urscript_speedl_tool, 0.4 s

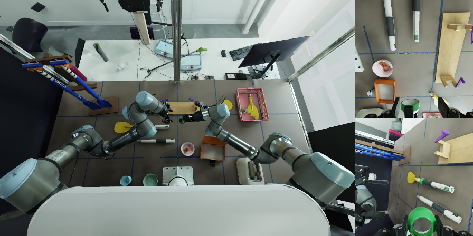R 32 963 299, -82 57 -5, 56 82 11, 50. L -48 915 318, 43 90 -1, 0 1 100, 72. Camera 1276, -1 95 32, 100 1 0

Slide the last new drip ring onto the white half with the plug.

speedl(in_tool([0.003, 0.000, 0.001, 0.01, 0.00, 0.00]), a=5) # right
rq_move(225) # right
speedl(in_tool([-0.004, 0.000, -0.001, -0.01, -0.01, 0.00]), a=5) # left
rq_move(48) # left
